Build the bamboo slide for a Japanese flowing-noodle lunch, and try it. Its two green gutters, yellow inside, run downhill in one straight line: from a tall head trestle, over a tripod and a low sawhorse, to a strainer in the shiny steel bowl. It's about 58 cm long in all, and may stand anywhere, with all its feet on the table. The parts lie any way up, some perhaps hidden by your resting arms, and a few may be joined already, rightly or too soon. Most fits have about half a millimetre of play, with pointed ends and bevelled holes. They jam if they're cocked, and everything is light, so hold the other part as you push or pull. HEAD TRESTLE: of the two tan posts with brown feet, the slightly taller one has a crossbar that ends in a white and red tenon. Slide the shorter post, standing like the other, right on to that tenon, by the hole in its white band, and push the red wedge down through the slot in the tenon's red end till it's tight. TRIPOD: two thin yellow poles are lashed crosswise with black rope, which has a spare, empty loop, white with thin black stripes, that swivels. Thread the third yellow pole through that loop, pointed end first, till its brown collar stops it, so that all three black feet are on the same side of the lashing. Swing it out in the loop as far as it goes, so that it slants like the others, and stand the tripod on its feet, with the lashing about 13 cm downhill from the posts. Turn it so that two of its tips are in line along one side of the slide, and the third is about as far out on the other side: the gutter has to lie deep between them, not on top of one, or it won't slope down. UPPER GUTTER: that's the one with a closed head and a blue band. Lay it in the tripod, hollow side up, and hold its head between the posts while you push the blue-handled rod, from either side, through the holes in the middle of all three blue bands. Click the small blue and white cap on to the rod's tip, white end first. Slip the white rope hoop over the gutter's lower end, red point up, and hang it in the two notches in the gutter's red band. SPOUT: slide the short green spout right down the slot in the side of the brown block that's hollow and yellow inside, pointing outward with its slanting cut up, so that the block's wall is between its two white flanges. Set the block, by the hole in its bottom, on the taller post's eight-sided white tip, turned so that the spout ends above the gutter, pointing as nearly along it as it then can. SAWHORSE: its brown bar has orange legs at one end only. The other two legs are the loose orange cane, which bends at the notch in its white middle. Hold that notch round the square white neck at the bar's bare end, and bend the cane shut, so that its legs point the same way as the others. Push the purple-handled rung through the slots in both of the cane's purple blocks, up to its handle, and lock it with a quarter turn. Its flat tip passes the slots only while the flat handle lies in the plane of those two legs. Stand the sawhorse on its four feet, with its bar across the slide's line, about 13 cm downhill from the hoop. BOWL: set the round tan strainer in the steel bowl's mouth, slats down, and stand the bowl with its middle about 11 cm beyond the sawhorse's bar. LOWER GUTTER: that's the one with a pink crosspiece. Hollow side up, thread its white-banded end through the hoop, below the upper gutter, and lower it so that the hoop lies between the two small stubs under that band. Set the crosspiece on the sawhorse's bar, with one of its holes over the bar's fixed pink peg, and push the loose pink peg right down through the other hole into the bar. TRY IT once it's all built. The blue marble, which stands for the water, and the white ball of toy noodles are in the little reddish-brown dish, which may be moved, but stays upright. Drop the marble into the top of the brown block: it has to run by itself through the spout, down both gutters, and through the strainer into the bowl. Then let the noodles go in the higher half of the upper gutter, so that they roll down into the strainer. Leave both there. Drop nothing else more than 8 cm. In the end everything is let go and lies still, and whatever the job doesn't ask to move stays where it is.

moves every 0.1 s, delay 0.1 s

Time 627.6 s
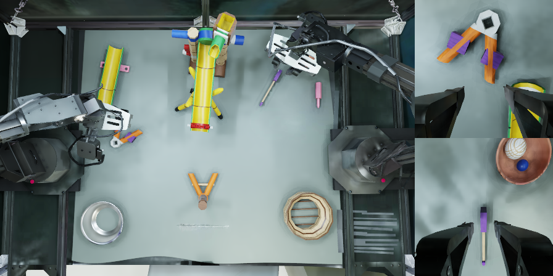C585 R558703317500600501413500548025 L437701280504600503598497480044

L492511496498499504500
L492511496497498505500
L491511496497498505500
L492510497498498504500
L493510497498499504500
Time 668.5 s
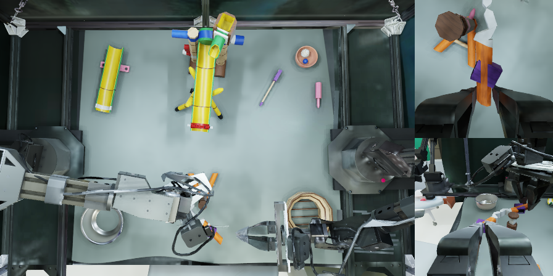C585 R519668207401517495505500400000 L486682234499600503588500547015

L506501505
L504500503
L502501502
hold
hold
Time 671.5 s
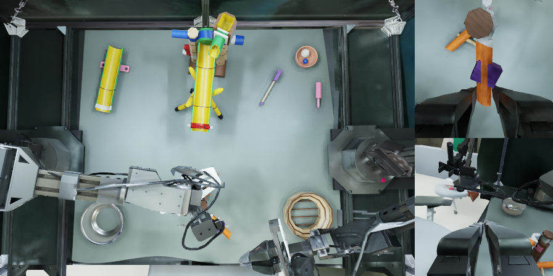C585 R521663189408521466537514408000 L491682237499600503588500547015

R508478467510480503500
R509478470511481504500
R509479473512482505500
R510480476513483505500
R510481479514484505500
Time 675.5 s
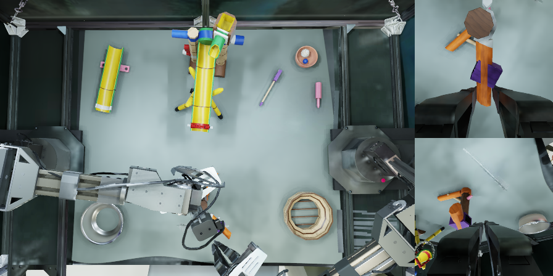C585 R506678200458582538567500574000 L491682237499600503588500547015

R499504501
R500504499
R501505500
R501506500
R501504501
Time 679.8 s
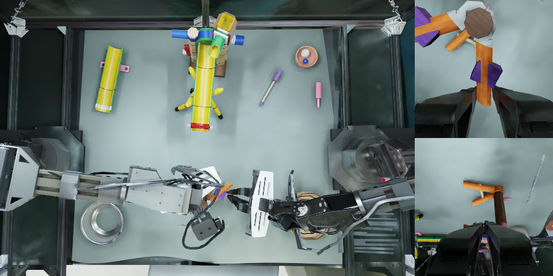C585 R515682229443582508512499599000 L491682237499600503588500548015

R495498509499496500500
R495498509499496500500
R495498508499496500500
R494498507499496501500
R493498507499496500500
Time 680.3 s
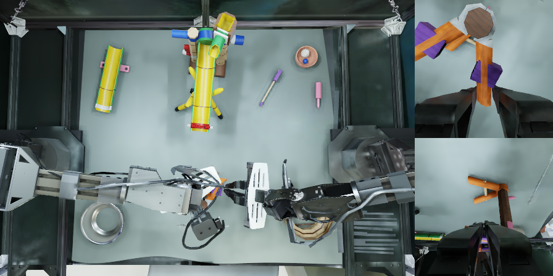C585 R512682232443582504505499600000 L491682237499600503588500548015

R492498507499496500500
R491498507499496500500
R490497505499496501500
R490497505499497501500
R491496503
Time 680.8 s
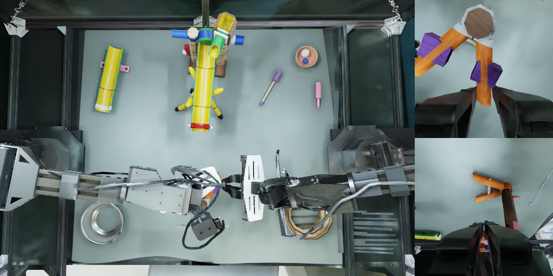C585 R510683235443582500498499600000 L491682237499600503588500548015

R491496502499497501500
R490496503500496501500
R490495502499497501500
R492494502
R492492502
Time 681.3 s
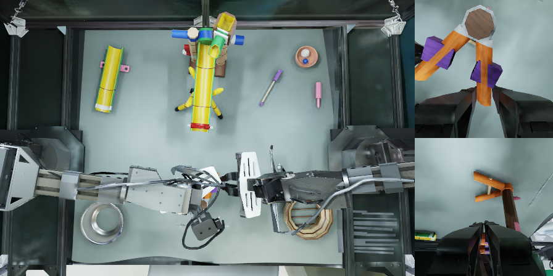C585 R509684236445583497493500600000 L491682237498600503588500548015

R493493502
R493493502
R493492502
R493492502
R493493502
R494493503
R494493502
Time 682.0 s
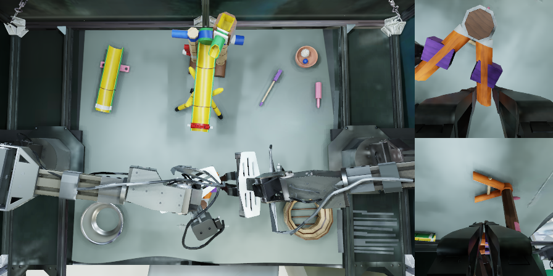C585 R509684236445583496494500600000 L491682237498600503588500548015

R494493502
R494493502
R494493502
R494492502
R495494501
R495494502
R495494502
R494493502
R500490497500504502500
R507488492500508502500
R512484487501509502500
R514481485502507502500
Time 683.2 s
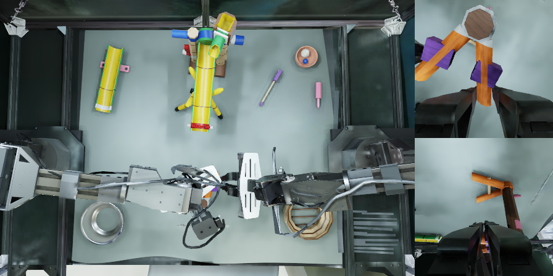C585 R510681235444583501504501600000 L491682237499600503588499548015

R512480488501504501500
R509481492
R506483494
R505486494
R504491493
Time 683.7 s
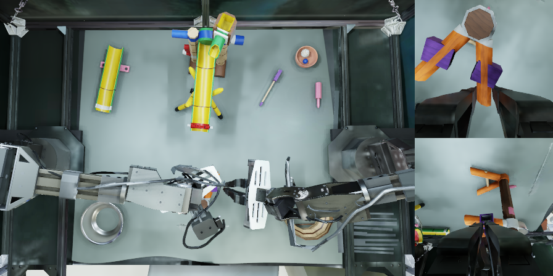C585 R512674234443582505509500600000 L491682237499600503588500548015

R504496494
R503499494 L498500499500496500490
R504499494 L496500498500492500490
R504499494 L494500496500489500490
R503498494 L493500495500489500490
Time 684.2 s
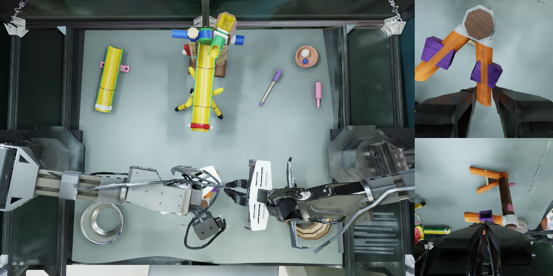C585 R512673233443582505509500600000 L490682236499600503584500554015

R503499494 L492500495500489500490
R503499494 L492500496500488500490
R503499494 L494499497500492500490
R503499494 L497499500500496500490
R504500494 L498499501
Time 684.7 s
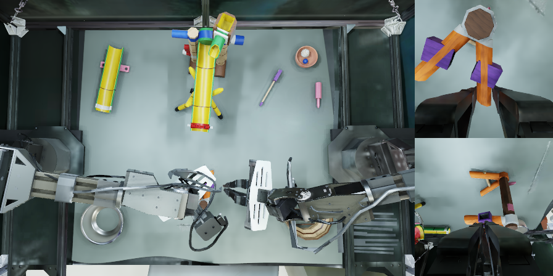C585 R512673233443582505509500600000 L489682235498600503577500564015

R503499494 L498499501
R503500495 L498499501
R502500496 L498499502
R502500496 L498499501
R502500496
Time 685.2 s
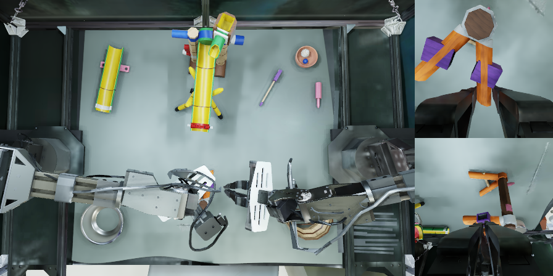C585 R513673233443582505508500600000 L488682235498600502576500565015

R502500496
R502500496
R502500498
R502500499
hold
hold
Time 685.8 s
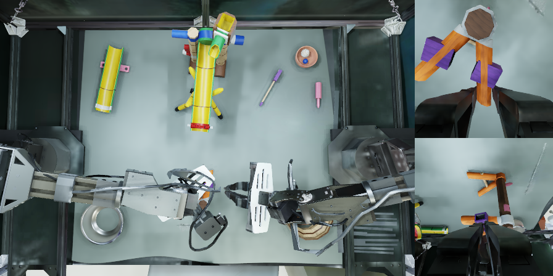C585 R513673232443582504507500600000 L488682235498600503576500565015

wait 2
R503502508497508499538
R504501517493515499538
R504501524491519498528
R505502528490521498509
R506503528490522498500
R507503527490522498500
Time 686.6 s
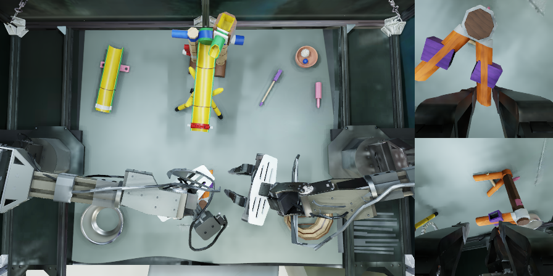C585 R514672240445583508532512594037 L488682235498600503576500565015

R508503526490522498500
R508504527490522498500
R509504525490522499500
R510504525490522499500
R511504524490522499500
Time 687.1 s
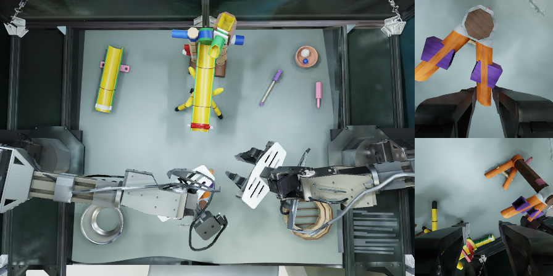C585 R517672251450586512562526574037 L488682235498600503576500565015

R511504524490522498500
R511504523490522498500
R511504523490522499500
R511503522490522500500
R512503522490522500500
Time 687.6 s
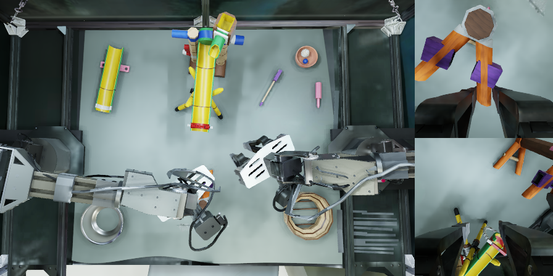C585 R521673259454588514580534550037 L488682235498600503576500565015

R513505521490522499500
R512505520490522499500
R513506519490522499500
R513505519490523499500
R513505518490523499500
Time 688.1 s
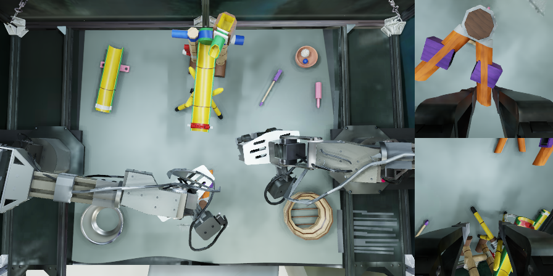C585 R525673267458590515590539517037 L488682235498600503576500565015

R513504518490522499500
R513504517490522500500
R513504517490523500500
R513505516490523499500
R513505515491523499500
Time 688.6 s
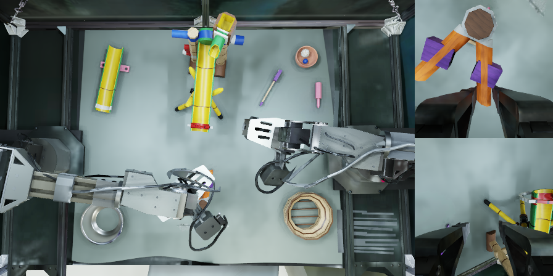C585 R531674273463592515590539482037 L488682235498600503576500565015

R512505515491523499500
R511504514491522500500
R511503515490522500500
R511503514490523500500
R510503514491523500500
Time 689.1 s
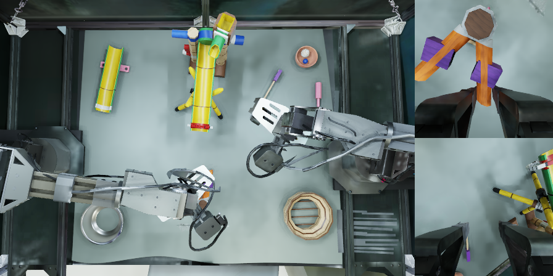C585 R536676279469594514579533449037 L488682235498600503576500565015

R509503513491523500500
R508502513491523501500
R508503514491523500500
R504502510494516500500
R503503509494514500500
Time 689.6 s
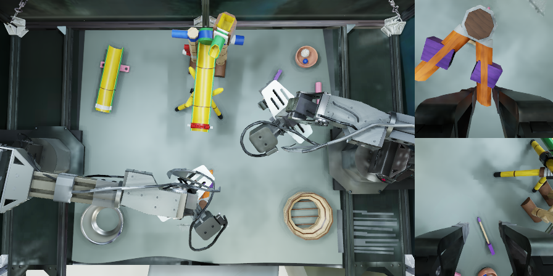C585 R541677284473596512559526423037 L488682235498600503576500565015

R502502508494514500500
R503503509494515500500
R504503510494515500500
R503503509494516500500
R503503510494516500500
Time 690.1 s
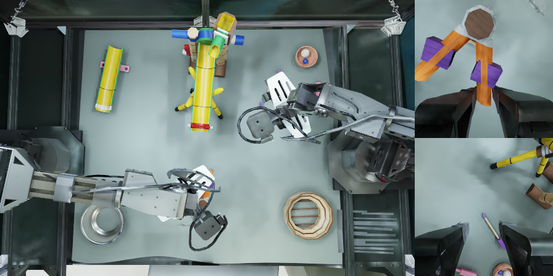C585 R543678286475596509544520413037 L488682235498600503576500565015

R502502508496512500500
R500501505498506500500
R498501503499503500500
R498501503
R498501502
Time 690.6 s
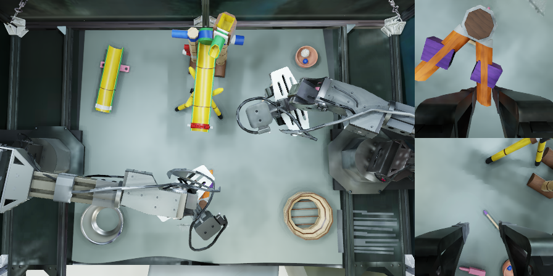C585 R544678287477597509537517409037 L488682235498600503576500565015

R498501502
R498501502
R498501502
R498501502
R498501502
R499500502
R499500502
hold
R499499502
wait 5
